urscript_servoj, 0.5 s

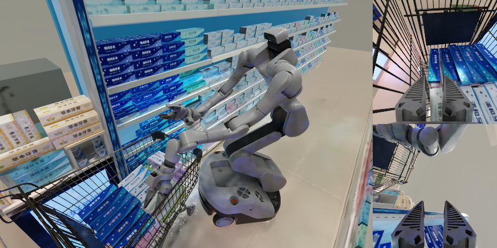R joints -37 -28 -46 -90 -82 -11 -39, 583 75 1027, 61 63 49, -62 -1 79, 66. L joints 17 -5 -25 -70 -15 57 41, 676 437 697, 42 39 -82, 68 -74 0, 57. Base. Camera 559 938 1527, -9 -82 -56, -99 11 0
servoj([-0.6511, -0.4861, -0.8086, -1.5636, -1.4338, -0.1944, -0.6798]) # right
rq_move(115) # right
servoj([0.2984, -0.0911, -0.4365, -1.2259, -0.2645, 1.0003, 0.7087]) # left
rq_move(133) # left
set_base([0.000, 0.000, 0.0000])

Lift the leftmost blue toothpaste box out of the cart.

rq_move(114) # right
servoj([0.2027, 0.0029, -0.4308, -0.9148, -0.2388, 0.8251, 0.6180]) # left
rq_move(131) # left
set_base([0.000, 0.000, 0.0004])
